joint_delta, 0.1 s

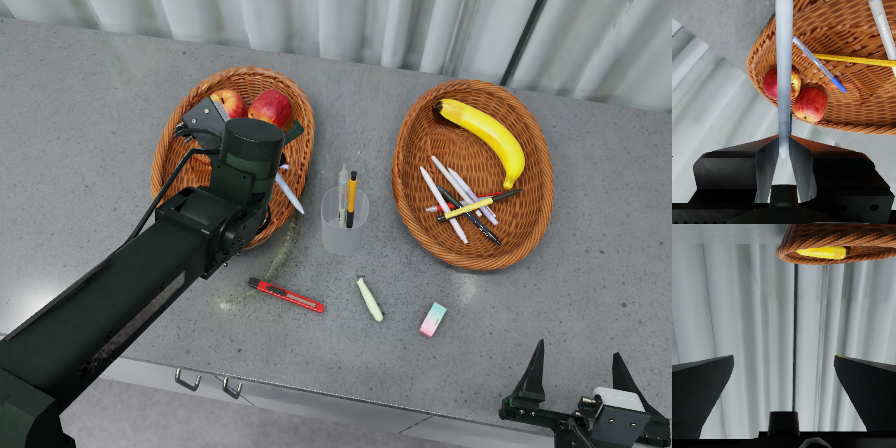R joints 0 3 1 -2 4 1, 245 -256 174, 100 -4 -6, 4 100 0, 84. L joints -17 99 70 -8 -26 -49, 483 178 171, 81 19 -56, -48 76 -44, 9. Camera 93 10 775, 42 5 -90, 14 -99 1

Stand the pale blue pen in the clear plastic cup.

L465453415642485591491
